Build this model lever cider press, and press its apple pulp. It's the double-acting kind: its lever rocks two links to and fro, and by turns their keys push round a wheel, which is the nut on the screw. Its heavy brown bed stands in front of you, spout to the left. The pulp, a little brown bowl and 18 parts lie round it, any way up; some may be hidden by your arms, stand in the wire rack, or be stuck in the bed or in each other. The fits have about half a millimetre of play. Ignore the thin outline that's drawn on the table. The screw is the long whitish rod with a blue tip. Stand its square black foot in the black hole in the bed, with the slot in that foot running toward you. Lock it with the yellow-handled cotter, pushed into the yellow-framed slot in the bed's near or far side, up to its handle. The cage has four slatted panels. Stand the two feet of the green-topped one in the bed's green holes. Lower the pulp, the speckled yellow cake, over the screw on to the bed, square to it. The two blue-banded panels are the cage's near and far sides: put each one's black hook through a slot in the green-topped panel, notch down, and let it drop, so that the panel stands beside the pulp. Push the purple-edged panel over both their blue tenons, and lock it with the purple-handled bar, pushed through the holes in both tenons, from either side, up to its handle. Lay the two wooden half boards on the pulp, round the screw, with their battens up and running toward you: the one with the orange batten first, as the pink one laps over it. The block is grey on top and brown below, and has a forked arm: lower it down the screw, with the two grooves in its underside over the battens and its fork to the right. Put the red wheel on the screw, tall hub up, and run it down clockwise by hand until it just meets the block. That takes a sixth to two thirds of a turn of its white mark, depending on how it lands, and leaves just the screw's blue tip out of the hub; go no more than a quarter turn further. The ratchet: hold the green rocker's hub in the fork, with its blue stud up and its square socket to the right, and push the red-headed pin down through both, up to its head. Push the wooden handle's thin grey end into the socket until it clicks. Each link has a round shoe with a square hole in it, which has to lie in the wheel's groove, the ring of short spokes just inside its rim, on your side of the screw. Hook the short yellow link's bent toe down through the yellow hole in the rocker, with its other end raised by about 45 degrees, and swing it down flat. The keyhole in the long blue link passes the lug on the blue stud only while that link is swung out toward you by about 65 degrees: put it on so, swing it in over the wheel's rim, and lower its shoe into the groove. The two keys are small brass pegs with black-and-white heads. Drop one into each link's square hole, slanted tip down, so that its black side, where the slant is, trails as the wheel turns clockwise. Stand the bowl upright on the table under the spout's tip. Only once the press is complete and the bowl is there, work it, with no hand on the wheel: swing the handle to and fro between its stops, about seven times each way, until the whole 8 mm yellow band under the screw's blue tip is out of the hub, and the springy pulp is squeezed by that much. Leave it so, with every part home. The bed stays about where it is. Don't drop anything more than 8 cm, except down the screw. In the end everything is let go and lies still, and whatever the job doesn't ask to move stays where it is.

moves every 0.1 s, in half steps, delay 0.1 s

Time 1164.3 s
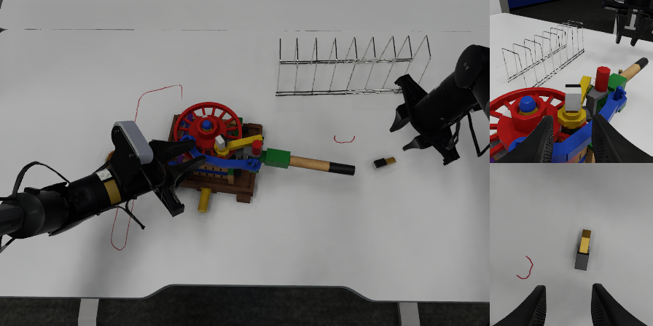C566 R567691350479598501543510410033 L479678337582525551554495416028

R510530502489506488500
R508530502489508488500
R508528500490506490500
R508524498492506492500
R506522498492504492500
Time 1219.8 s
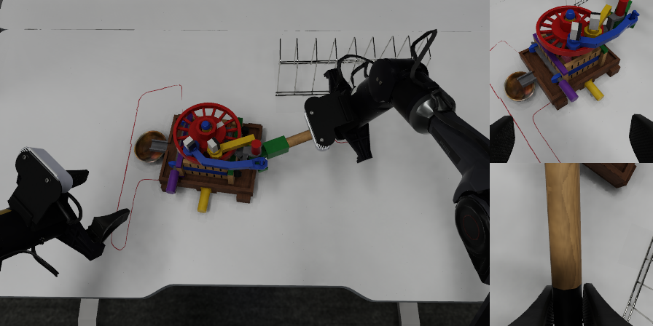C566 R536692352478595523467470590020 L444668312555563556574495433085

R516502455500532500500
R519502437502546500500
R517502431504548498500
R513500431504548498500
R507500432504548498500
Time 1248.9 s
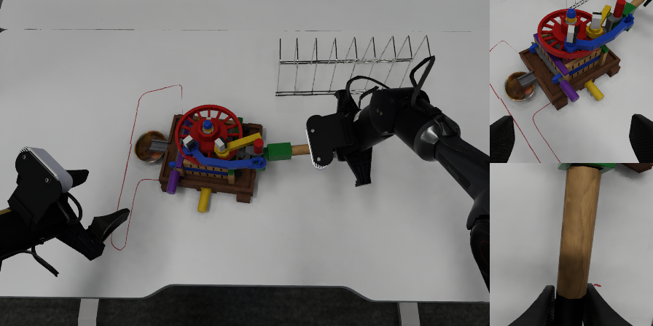C566 R538695344483595525479472594020 L444668313555562556574495433085

R494494536504490504500
R495494530504494504500
R497494524
R497494520
R497494520504502504500
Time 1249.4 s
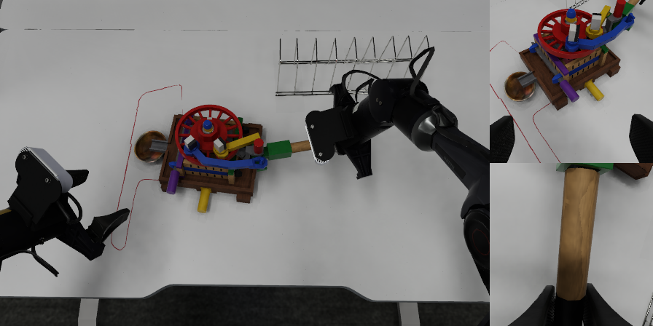C566 R537695346482595524474472592020 L444668313555562556574495433085

R499494520504502504500
R499496516
R500496510
R500498506
R500498506
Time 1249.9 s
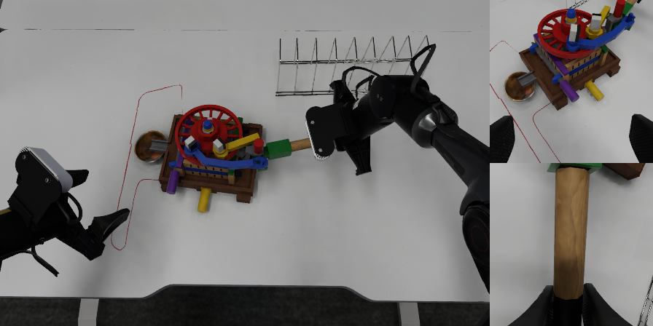C566 R537694347480595525475471592020 L444668313555562556574495433085

R500498504
R500500504
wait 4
R498500506500498500500
R497500512500494500500
R497500512500492500500
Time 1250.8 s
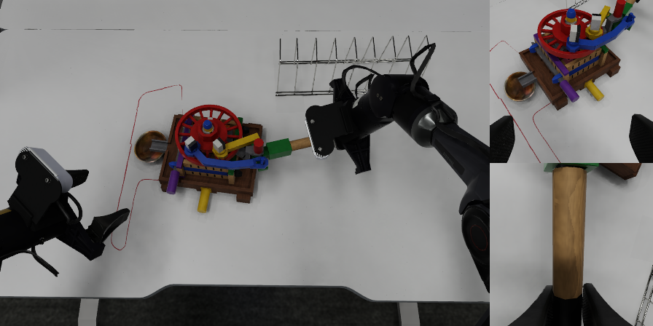C566 R537694349480595526474470592020 L444668313555562556574495433085

R496498510498490500500
R496498508498490500500
R496500504496492500500
R498500500496494500500
R500500496
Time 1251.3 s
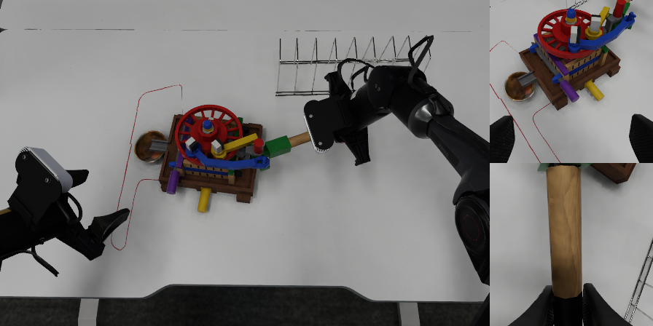C566 R536694352478594525468469590020 L444668313555562556574495433085

R502500494
R502500492
R502500492
R502500494
R500500494
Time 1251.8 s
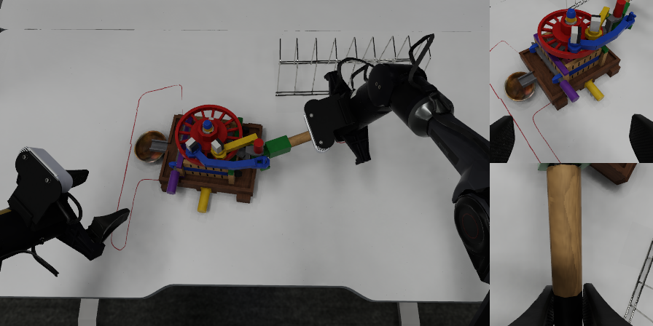C566 R536694352478594525468469590020 L444668313555562556574495433085

R500502494
R498502496
R498502496
hold
R500502498500500500522
R500500498500500500522
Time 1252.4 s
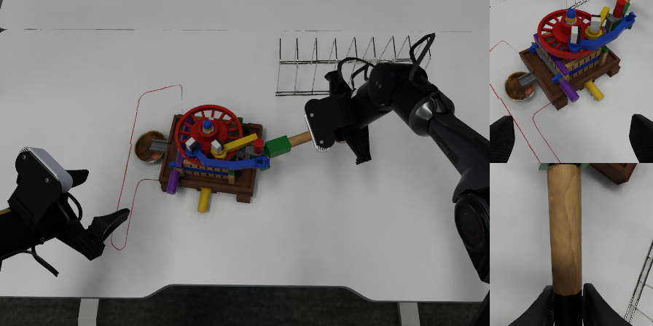C566 R536694352478594524468469590031 L444668313555562556574495433085

R500500498500500498510
hold
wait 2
R508480494
R512458489
R517440485
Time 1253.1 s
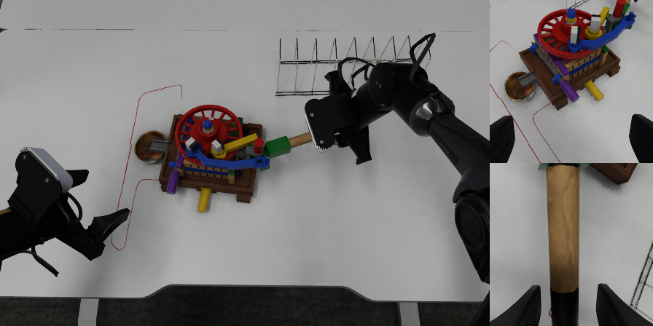C566 R536692351478595524468470590041 L444668313555562556574495433085

R517430487
R516448495
R512470499
R508488502
R506492502
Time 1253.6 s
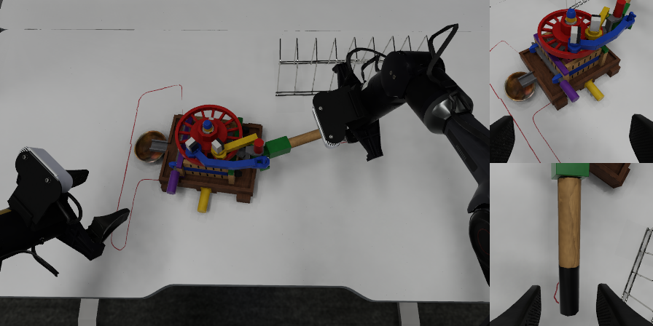C566 R538684349478595523467470590041 L444668313555562556574495433085

R504492504
R506492504
R504492504
R502494502
R500496502
hold
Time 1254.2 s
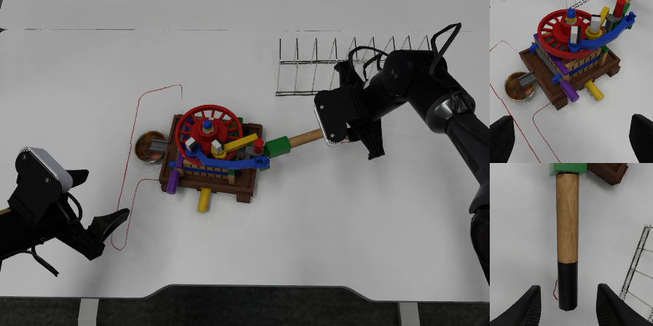C566 R539684350478595524468470590041 L444668313555562556574495433085

hold
hold
hold
hold
hold
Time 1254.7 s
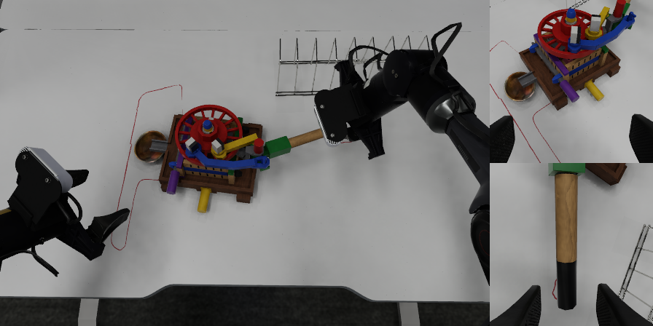C566 R539683350478595524468469590041 L444668313555562556574495433085

hold
hold
hold
hold
hold
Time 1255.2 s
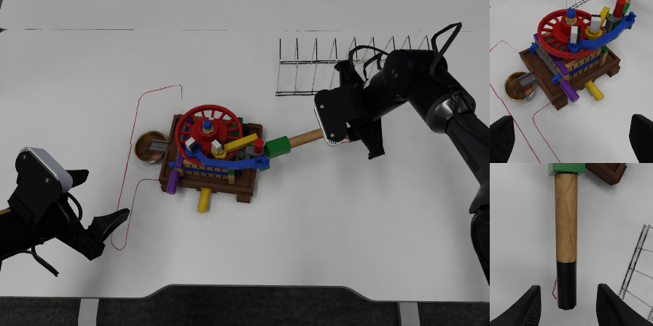C566 R539683350478595524468469590041 L444668313555562556574495433085

hold
hold
hold
hold
hold
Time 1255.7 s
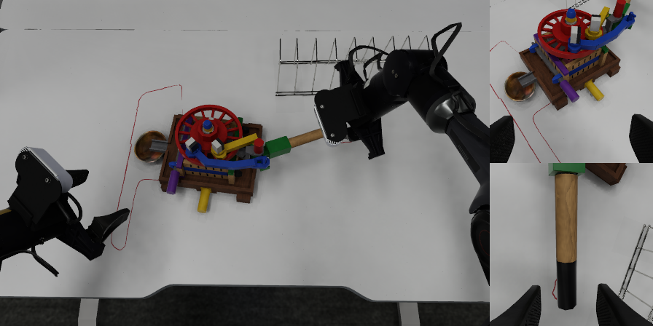C566 R539683350478595524468469590041 L444668313555562556574495433085

done
